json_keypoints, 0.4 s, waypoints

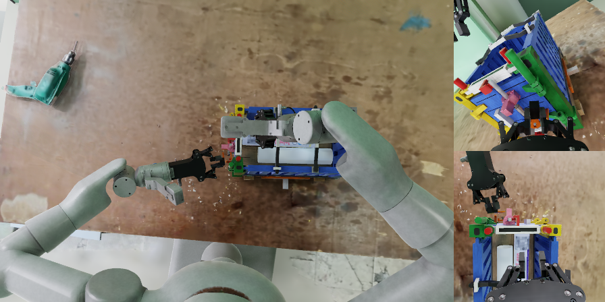R 428 -12 289, 8 41 -91, 97 19 17, 20. L 348 72 140, 36 -92 -14, -83 -25 -50, 13. Camera 265 32 1150, 12 2 -99, 16 -99 0
{"right": {"points": [418.5, -60.5, 398.3, 409.0, -15.5, 285.6, 447.6, -7.8, 292.6]}, "left": {"points": [304.4, 182.4, 157.4, 334.1, 67.8, 131.6, 361.6, 75.9, 148.4]}}

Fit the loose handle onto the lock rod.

{"right": {"points": [418.4, -60.3, 398.4, 409.0, -15.4, 285.8, 447.3, -7.6, 292.7]}, "left": {"points": [306.6, 180.5, 155.7, 339.6, 66.9, 133.1, 356.3, 71.5, 143.1]}}
